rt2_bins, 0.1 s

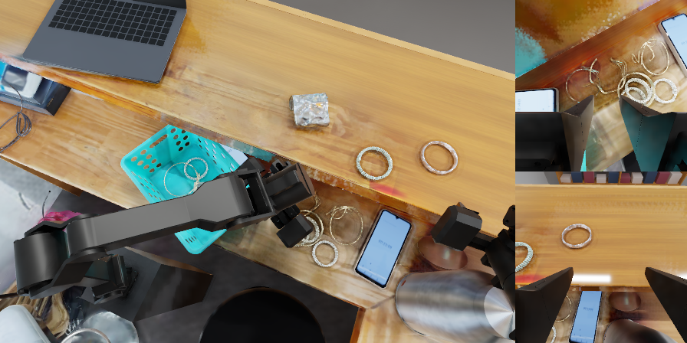R 351 -307 285, 77 1 -64, 2 -100 0, 86. L 296 20 136, 42 -23 -88, -51 -86 -2, 30. Camera 115 3 779, 32 13 -94, 38 -93 0

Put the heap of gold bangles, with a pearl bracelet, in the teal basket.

0 128 128 128 128 128 128 0 123 108 114 129 132 129 164
